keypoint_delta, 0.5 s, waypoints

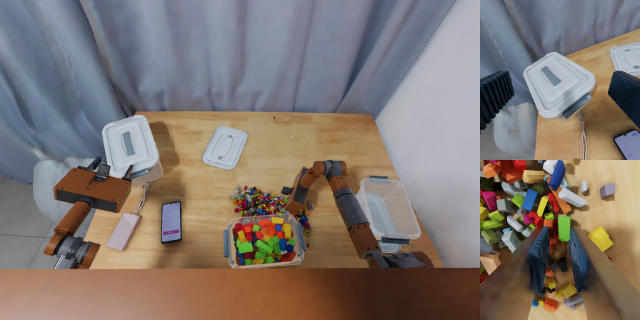R 205 892 398, -13 99 5, 40 1 92, 17. L -402 607 395, -2 37 93, 94 33 -11, 88. Base. Camera 920, 0 83 57, 100 0 0

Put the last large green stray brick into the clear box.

R500492501506499516492499485 L500500500500499500500499500 B500500500
